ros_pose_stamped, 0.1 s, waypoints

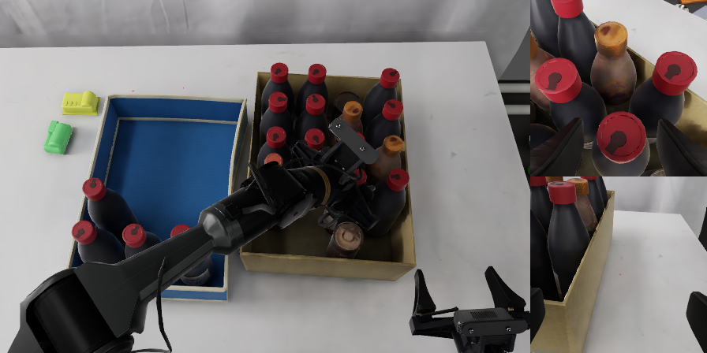R 180 -294 166, 97 2 -26, 2 -100 2, 100. L 335 -154 197, 44 -58 -69, -80 -60 -1, 53. Camera -3 0 865, 46 -2 -89, -2 -100 1
right_pose: {position: {x: 0.1804, y: -0.2941, z: 0.1663}, orientation: {x: 0.792, y: 0.016, z: 0.610, w: 0.000}}
right_gripper: {position: 0.0997}
left_pose: {position: {x: 0.3353, y: -0.1541, z: 0.1970}, orientation: {x: 0.820, y: -0.414, z: 0.355, w: 0.175}}
left_gripper: {position: 0.0530}

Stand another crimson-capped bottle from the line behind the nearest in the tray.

right_pose: {position: {x: 0.1805, y: -0.2942, z: 0.1664}, orientation: {x: 0.792, y: 0.016, z: 0.610, w: 0.001}}
right_gripper: {position: 0.0998}
left_pose: {position: {x: 0.3350, y: -0.1537, z: 0.1981}, orientation: {x: 0.820, y: -0.411, z: 0.355, w: 0.178}}
left_gripper: {position: 0.0110}
